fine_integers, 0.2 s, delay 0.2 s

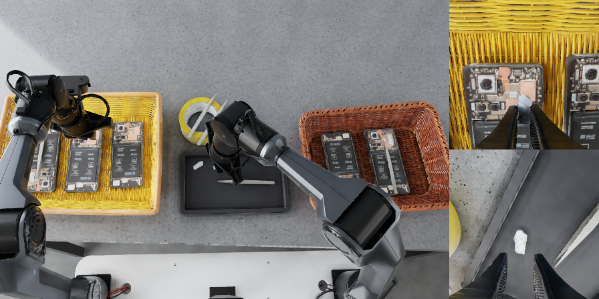R 279 -1 47, 5 12 -99, -90 -42 -9, 20. L 348 298 60, 7 0 -100, 0 -100 0, 11. Camera -1 4 861, 35 -2 -94, -2 -100 1
27896,-84,4722,-25437,16236,373,2043,34768,29838,6010,31379,19,1170,1072

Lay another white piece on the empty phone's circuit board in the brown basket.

27945,181,3937,-25715,16435,590,2128,34882,29842,5480,31402,48,516,500
